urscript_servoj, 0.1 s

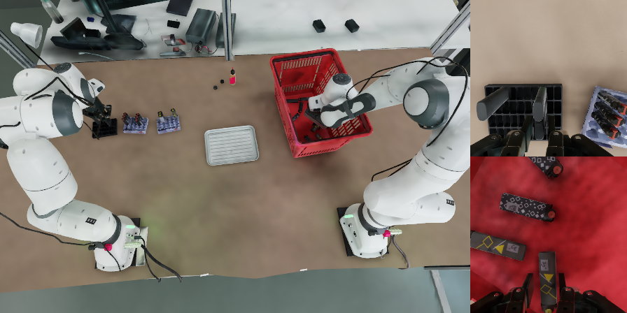R joints -14 24 22 -136 -23 156 -105, 486 -424 20, 0 0 -100, 72 70 0, 34. L joints -16 24 27 -124 -17 143 15, 549 646 72, -2 0 -100, 14 -99 0, 22. Camera -175 15 1166, 41 -1 -91, -5 -100 -1
servoj([-0.2379, 0.4151, 0.3867, -2.3770, -0.4021, 2.7249, -1.8326]) # right
rq_move(157) # right
servoj([-0.2862, 0.4244, 0.4654, -2.1585, -0.2894, 2.5033, 0.2619]) # left
rq_move(190) # left

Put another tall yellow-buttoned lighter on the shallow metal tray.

servoj([-0.2254, 0.4211, 0.3770, -2.3689, -0.4036, 2.7232, -1.8298]) # right
rq_move(155) # right
servoj([-0.2906, 0.4096, 0.4707, -2.1519, -0.2793, 2.4850, 0.2606]) # left
rq_move(192) # left
